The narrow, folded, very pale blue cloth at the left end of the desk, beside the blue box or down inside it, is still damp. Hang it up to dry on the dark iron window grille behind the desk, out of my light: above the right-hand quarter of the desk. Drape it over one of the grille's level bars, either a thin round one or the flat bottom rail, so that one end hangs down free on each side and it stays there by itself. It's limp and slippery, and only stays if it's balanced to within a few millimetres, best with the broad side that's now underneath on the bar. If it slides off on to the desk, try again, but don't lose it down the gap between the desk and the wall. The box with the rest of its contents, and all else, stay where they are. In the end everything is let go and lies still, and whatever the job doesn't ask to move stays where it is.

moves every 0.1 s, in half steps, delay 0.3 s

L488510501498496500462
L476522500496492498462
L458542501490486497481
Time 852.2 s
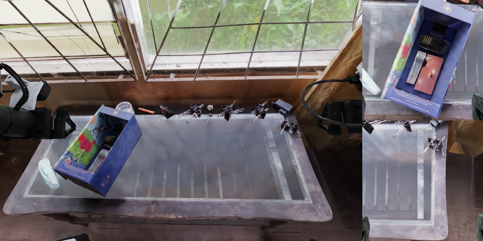C554 R587604315499588547600500500098 L410603317501588547600499501098

L442554503488480495500
L439556507490482495500
L437558509490482495500
L439556509490482495500
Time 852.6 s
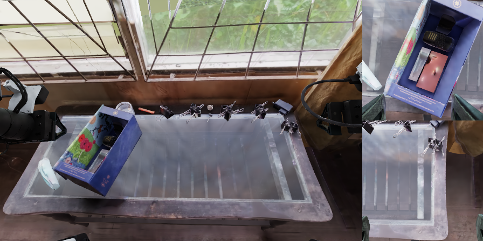C554 R587604315499588547600500500098 L405609316498590543600498509061

L437556511490482495500
L453542510494488498500
L451544508494486498500
L447548506492484497500
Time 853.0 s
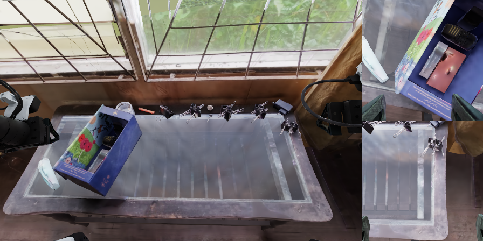C554 R587604315499588547600500500098 L394618316496594535598496522061

L435558505490480497500
L450548504490484497500
L448548504490484497500
L442548501490482497500
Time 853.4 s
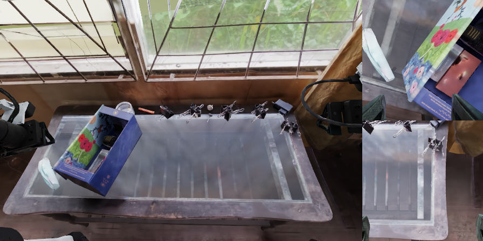C554 R587604315499588547600500500098 L386626317495595530595495531061

L432560500488476497500
L446550500490480497500
L448550500490480497500
L444550497488478497500
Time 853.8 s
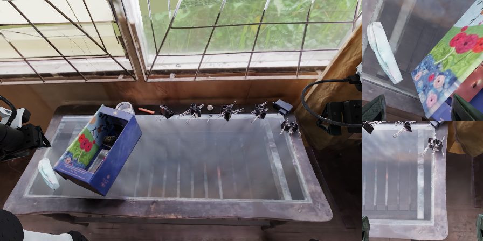C554 R587604315499588547600500500098 L377634317495597524592495539061

L436558497486476497500
L446546500488480499500
L450532502492482501500
L454520504496484502500
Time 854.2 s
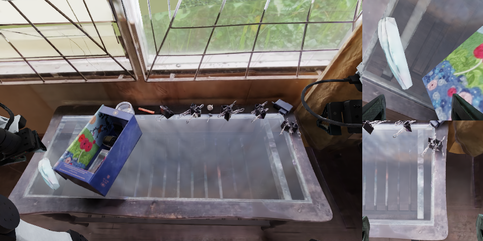C554 R587604315499588547600500500098 L369643317496598517587495549061

L456518502496484502500
L462522501494486500500
L470518500494488500500
L474512500496490500500
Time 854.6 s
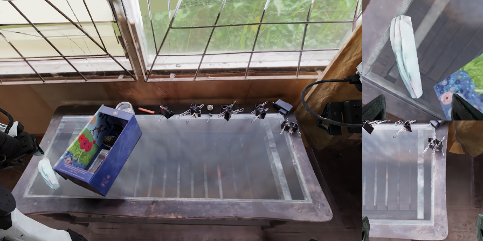C554 R587604315499588547600500500098 L363649317495599513583497555061

L476510498496490502500
L478508498496492502500
L478510498496492500500
L478512498496492500500
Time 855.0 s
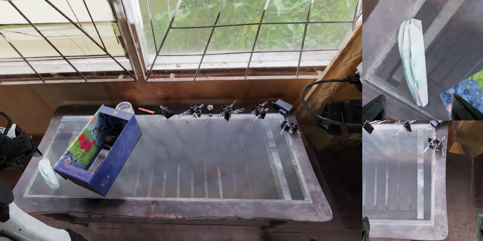C554 R587604315499588547600500500098 L359652317495599510581498559061

L480508496496492500500
L486504497496494500500
L490500497
L492498495
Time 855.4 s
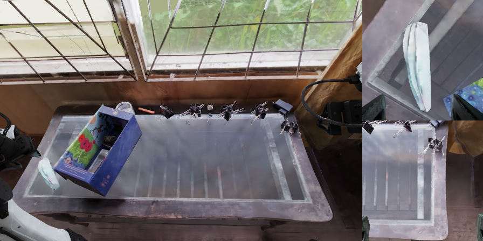C554 R587604315499588547600500500098 L357654318496599509580498561061

L494500496
L494500496
L496500496
L498502494
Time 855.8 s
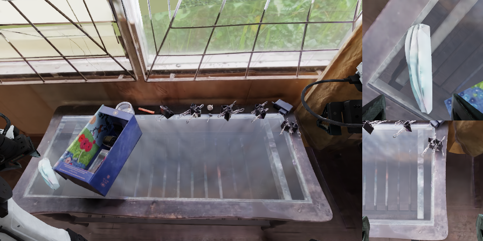C554 R587604315499588547600500500098 L357654318495599509579498561061

L500502494
L502500496
hold
hold
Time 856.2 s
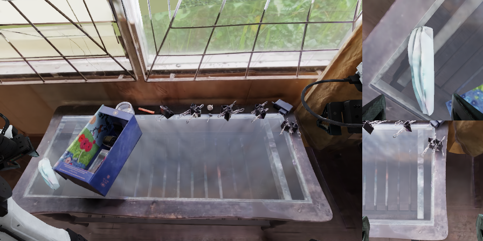C554 R587604315499588547600500500098 L356654318494599509578499562061

hold
hold
L509510493496498498491
L519520484493496493491
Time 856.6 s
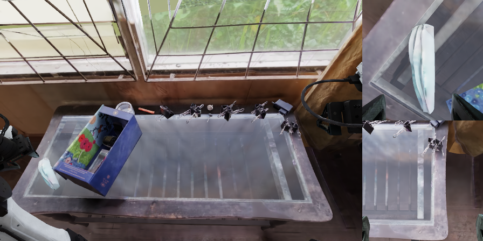C554 R587604315499588547600500500098 L356654317495600508578499562061

L535540467485494487495
L552556450478494480500
L559562445476492478500
L554564448478494480500
L546562458481494484500
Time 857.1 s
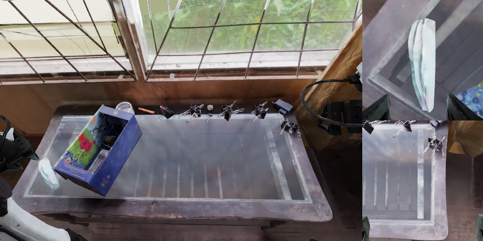C554 R587604315499588547600500500098 L359658314499600503576499564053

L537558465485496487500
L526544478491496493500
L515538487494498496500
L510536495
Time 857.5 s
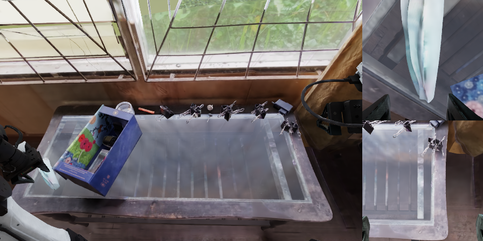C554 R587604315499588547600500500098 L365667307509599492574499567053

L508536495
L510534495
L508528495
L508526497
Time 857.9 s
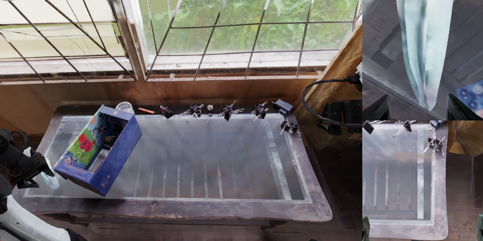C554 R587604315499588547600500500098 L366671306510599491573499568053

L508526495
L510526495
L510524495
L510520495
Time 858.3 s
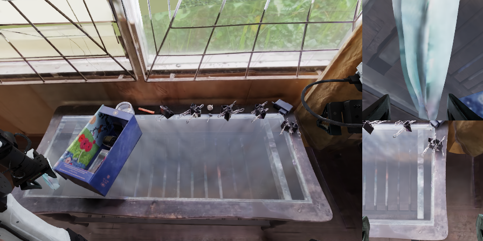C554 R587604315499588547600500500098 L366674306510599491573499568053

L511516493
L511512493
L511510493496500498460
L511510493496500498460
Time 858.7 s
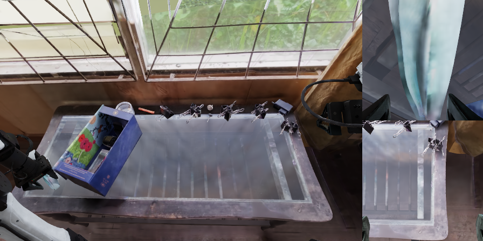C554 R587604315499588547600500500098 L366676306510599491573499568053

L511510493496500498475
L511508493496502498487
L508506495498502498487
L508506495498502498487
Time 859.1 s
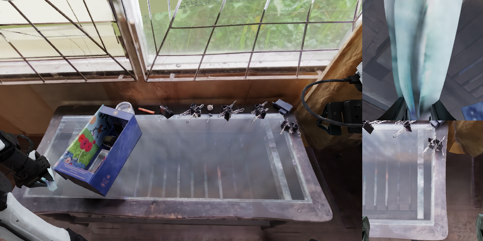C554 R587604315499588547600500500098 L366676306510599491573499569023

L508504497
L508504497
L506504497
L506504497
L506504497
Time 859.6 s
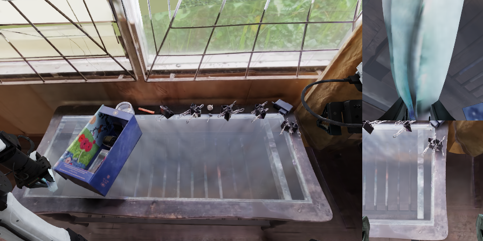C554 R587604315499588547600500500098 L367677305509599490573500569022

L506504497
L506504498
L508504499
L506504498
L506504498
L506504498
L506504498
L506504498
L504504498
L504504498
L504504498
L504504498
L504504498
L504504498
L504504498
L502504496
L502504496
L502504496
L502504498
L502504498
L502504498
L502504498
L502504498
L502504496
L502504498
L502504498
L502504498
R498502502500498500462 L500492498
R494506502502498500462 L500480500
R488512505504496500482 L496450502502500500490
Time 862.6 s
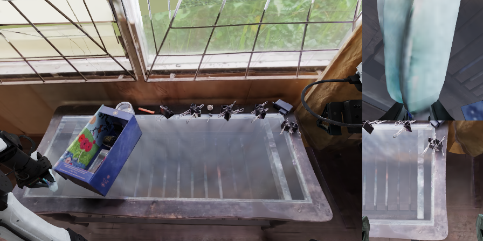C554 R587604315499588547600500500098 L367677305510599490573500568021

R483518507506494502500 L494422505504500502490
R483508511510494501500 L489412511506500504490
R483504513512494501500 L485396515511500507490
R481502516514492503500 L487386515513500509490
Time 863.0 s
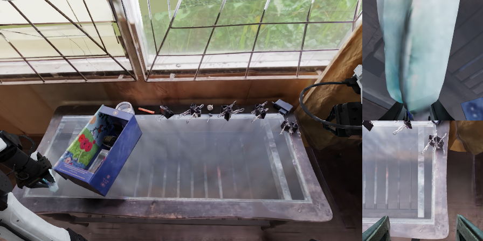C554 R586607315499589545600501501061 L368675305512599488573500568021

R481506516512492503500 L487376513513500509490
R483502515512494503500 L491398509511500509490
R483502517512494503500 L495400508513500509490
R481502516512492503500 L500398504513500509490
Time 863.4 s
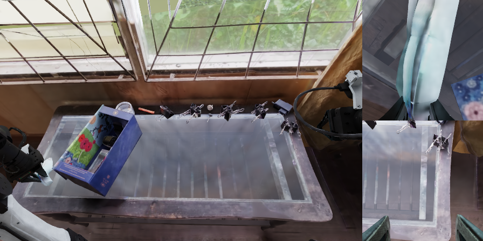C554 R584609315497588547600501504061 L365663308508599492573500568021

R479506516512492503500 L497382512517500511490
R481502514512494503500 L497394512517500511490
R481502514512494503500 L503394510519500512490
R481500514514494503500 L511394507519500512490
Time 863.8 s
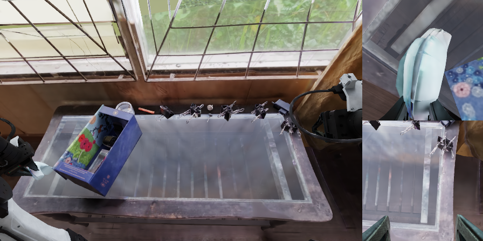C554 R582611316495588548600502507061 L364652309505600495573500568020

R479504516514492505500 L513380511525500514490
R481502514512494505500 L513394511523500514490
R481500516512494505500 L517392509525500514490
R479502516512492505500 L521394512525500512490
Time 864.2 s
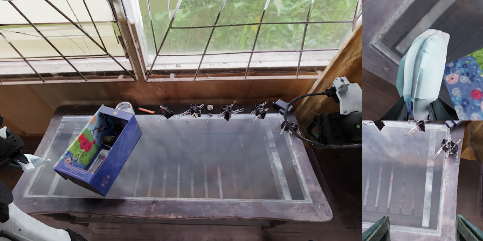C554 R580614316494586550600502510061 L364640310500600501574499568020

R477506516514492505500 L521384516529500514490
R481502512512494503500 L517400511527498512490
R481500514514494503500 L533404511527498508490
R479500516514494503500 L547406514528498506490
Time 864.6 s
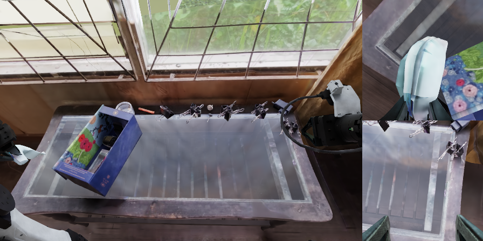C554 R578616317491585551599503512061 L365629312494599509574498567020

R477504516514492505500 L557402521530498504490
R476506518514492505500 L568406524532498503490
R476504518514492505500 L578414522530496498490
R476504518514492505500 L586424523529496494490
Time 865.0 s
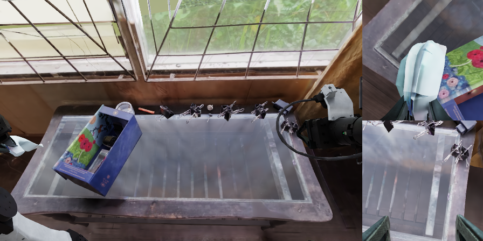C554 R575618318489584553599503516061 L371619315492598517574494567019

R481498516512494505500 L563436517525496494490
R481498516514494505500 L563446517523494492490
R479500516514494505500 L571450520521494492490
R475504514514492505500 L588450527521496490490
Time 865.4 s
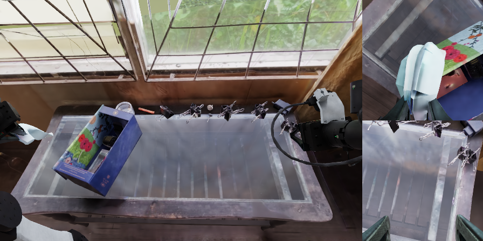C554 R573621319487583554598503519061 L383612319495597525574487566019

R481498514512494505500 L569452520521496492490
R481498516512494505500 L565454517519494490490
R479500516514494505500 L569456518517492489490
R475504514512492505500 L584458523515494487490
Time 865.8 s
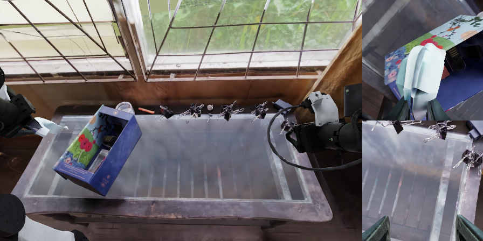C554 R571623319485582556598504522061 L394611323500596527573482565018

R479500512512494505500 L569460520515496487490
R481496516514494505500 L565464519515494485490
R479500516513494507500 L568468524513494485490
R477502516513492507500 L584472529511494483490
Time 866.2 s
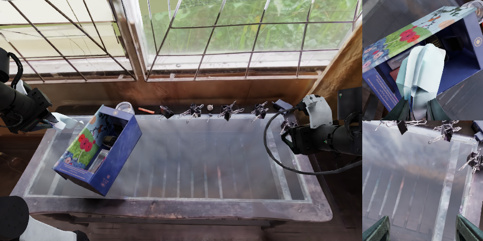C554 R569626320483581557597504524061 L406609326505596528572477566018

R479498514512494505500 L568472528513496485490
R479496514512494505500 L564474529511494485490
R477498514514494505500 L567474534511494483490
R477502514514492505500 L583472541514496481490
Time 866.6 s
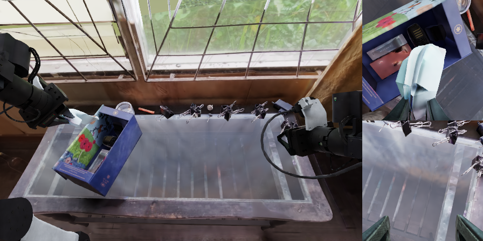C554 R567628321480579558596504527061 L417608328511595528570473566017

R481500512511494507500 L565472533513496483490
R481496516513494507500 L565474533511494485490
R479498516514492505500 L569476536509492485490
R475502516514492505500 L585480539507494485490
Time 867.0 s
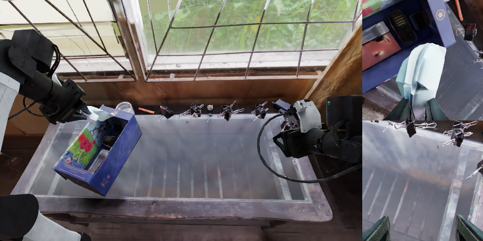C554 R565630321478578559595504530061 L428609331517595527568469567016

R477498514512492505500 L564482533507494487490
R479496514514492505500 L562488529505492488490
R477496514514492505500 L564492529501492488490
R475502514514492505500 L580498531499494490490
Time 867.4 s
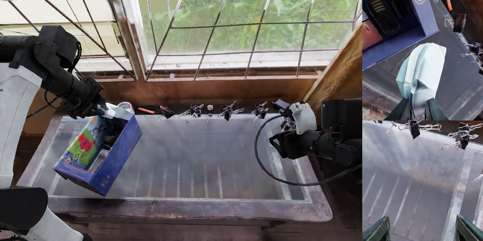C554 R563633322476577560595504532061 L440610335521595525566468568015

R479496514514492505500 L558494525501494492504
R479496514514494505500 L547512516494494496500
R477496516513492507500 L541524513492492497500
R475500516513492507500 L547536514490494499500
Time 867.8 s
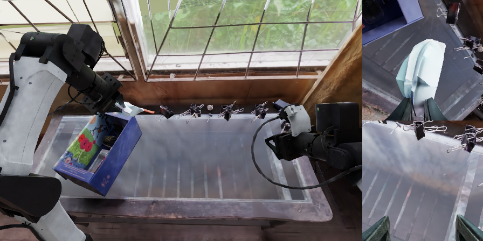C554 R561635323474575560594504535061 L451613339523595521564469571005

R475502516513492507500 L545554512488496501500
R500500500500500500500 L500500500500500500500
R500500500500500500500 L500500500500500500500
L498482502
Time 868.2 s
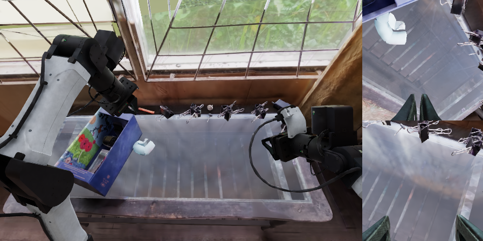C554 R558637324471573562593505537061 L458621339522597512563476574007

R498494504 L500482504506500498500
R500494504 L496482506506500498500
R488496505504494502488 L488474503510504501540
R473500508504490502488 L478464498512508505540
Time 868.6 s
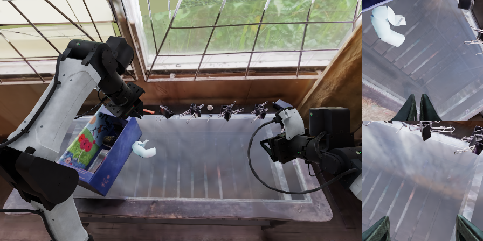C554 R558638323471574561592505538061 L459623339522597510563478575007

R447508512506478504494 L459452491517516511534
R420514516507468509500 L441438481523524516514
R426512516509470509500 L441436481525522514507
R422512516511468509500 L428432472529524516500
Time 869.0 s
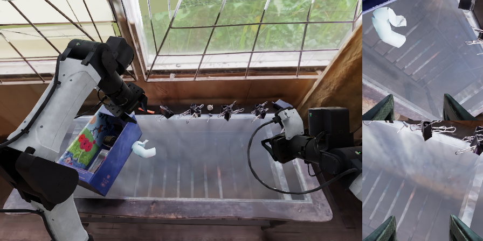C554 R556638323469574560591505540049 L458623339520598510566479573053

R416508519513466511500 L421440465529528518500
R416508519513464511500 L424450468527528518500
R412512519513462511500 L422454472528530520500
R408510519513460513500 L422456476530532523500
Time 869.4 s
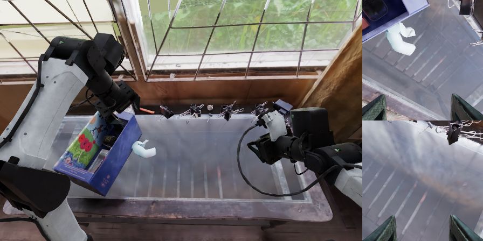C554 R545642324458572555584507554049 L449618335514598515575480563060

R412508517513462513500 L428458478530532521500
R410506517513462513500 L423454480532532521500
R406500518517460515500 L421454480534534521500
R408494521517462515500 L427456480532532521500
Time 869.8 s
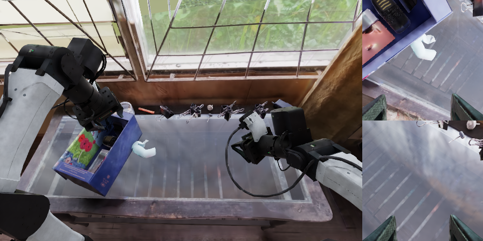C554 R532647326446570546573510568049 L438616328507598520584483552060

R404488524519460516500 L427454480534532523500
R402486526519460518500 L427454480534534523500
R406486522519462516500 L431456482532532523500
R404492518517460515500 L427454482532534525500
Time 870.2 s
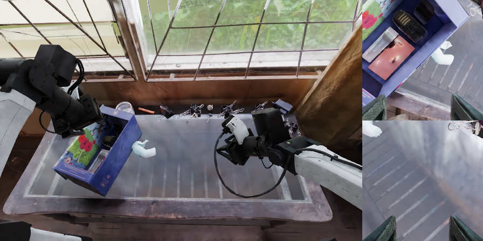C554 R521652327437568537559512579049 L427613323502596529591486538060

R404496516517458517500 L429454482534538525500
R408494517517462517500 L433456483532536523500
R409498513515460517500 L462460495527528516500
R405498510515458517500 L487462507523522512500
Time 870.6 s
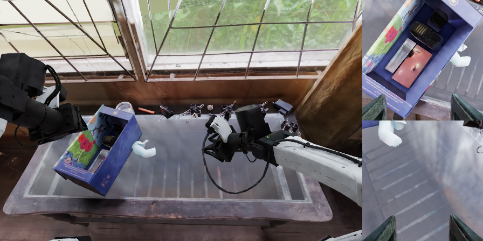C554 R507654329428563527544512589049 L415611318497593537596493526060

R409496511513460515500 L501468514518516505500
R407500508513460515500 L501472512516510503500
R407504504511458515500 L501472510516508501500
R415506503509460515500 L501472510516506501500
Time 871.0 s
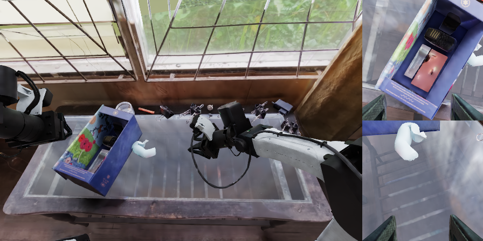C554 R494657332421559516527510596049 L409610316495591542598498517060

R414514499507458513500 L501472508516504501500
R418518493505458512500 L502476504512502501500
R422518492503460510500 L500484504508500501500
R449516484499470508500 L498490504
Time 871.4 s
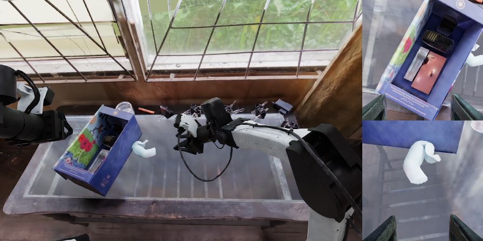C554 R481658335416554505509506599049 L410608317496589545599497514060

R459514483500474506500 L498494502
R463512485498476506500 L498496502
R461510491500476506500
R465516487498478506500
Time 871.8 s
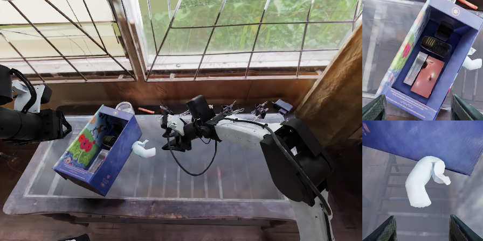C554 R472661335414551494495503600049 L410606317496587548599497513060

R471516482496482504500
R475516482496484504500
R477514484496484504500
R477512486496484504500
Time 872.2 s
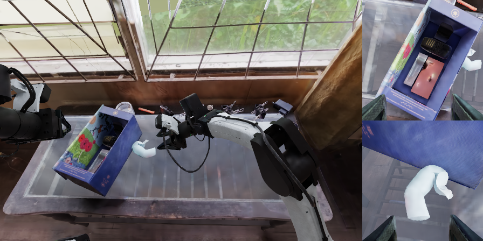C554 R467661336414549488487501599049 L410606317496587549599497513060

R477512488496484504500
R481512486496486504500
R487512483494490502500
R491512481494492502500
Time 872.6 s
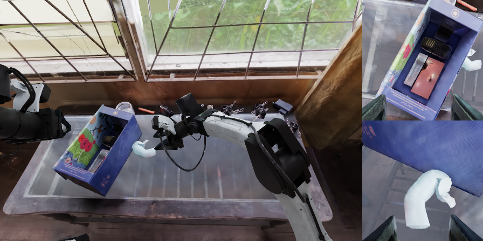C554 R464662337414548484482500598049 L410606317496587549599497513060

R493510485494492502500
R493510485494494502500
R493508487494494502500
R495508488496494502500
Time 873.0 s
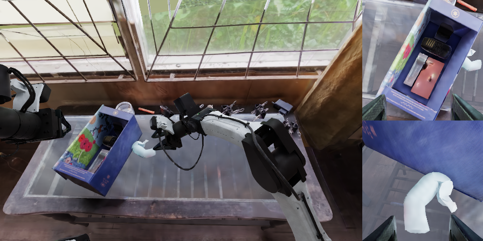C554 R463662336414549483480500598049 L410606317496587549599497513060

R497506492
R498502496
hold
R500496502
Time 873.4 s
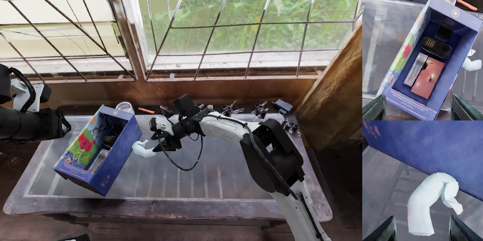C554 R462664335415548479478502597049 L410606317496587549599497513060

hold
hold
hold
hold
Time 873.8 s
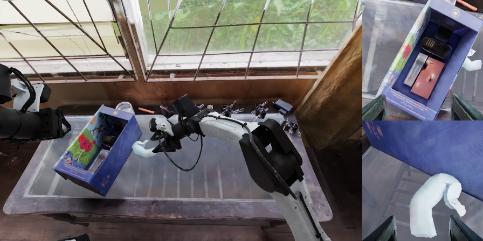C554 R462663334414547479477502597049 L410606317496587549599497513060

R498510500500496500495
R494518500500492498495
R488534497498486498500
R489546491498482496500
R491546485496482496500
R493540481496486496500
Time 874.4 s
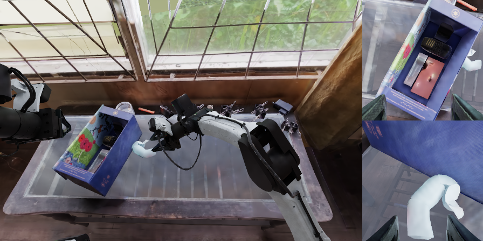C554 R461665336415547477474500597045 L410606317496587549599497513060

R495530482496492498500
R495522486
R495518490
R493520491
